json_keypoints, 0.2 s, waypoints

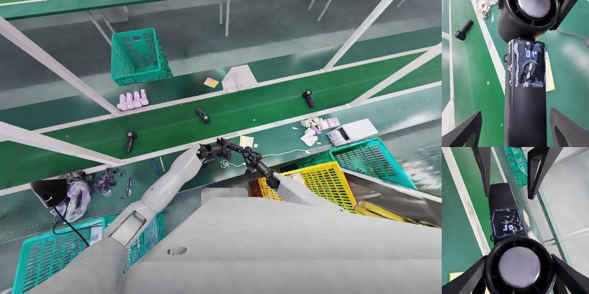R 371 -110 193, 76 63 -15, 40 -27 87, 54. L 420 -12 190, 31 -82 -49, -69 16 -71, 61. Base. Camera 162 58 918, 33 -1 -94, 0 -100 1
{"right": {"points": [280.1, -185.9, 211.1, 356.5, -100.1, 160.3, 386.3, -120.3, 225.3]}, "left": {"points": [382.8, 85.7, 248.8, 391.8, -5.6, 161.3, 447.7, -19.0, 218.9]}, "base": [0.0, 0.0, 0.000]}

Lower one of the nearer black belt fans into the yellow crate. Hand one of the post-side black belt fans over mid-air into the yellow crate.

{"right": {"points": [256.2, -209.4, 209.2, 342.8, -131.4, 176.3, 356.0, -141.0, 204.8]}, "left": {"points": [376.9, 113.1, 257.3, 387.6, 22.5, 169.2, 444.3, 9.9, 227.5]}, "base": [0.0, 0.1, 0.001]}
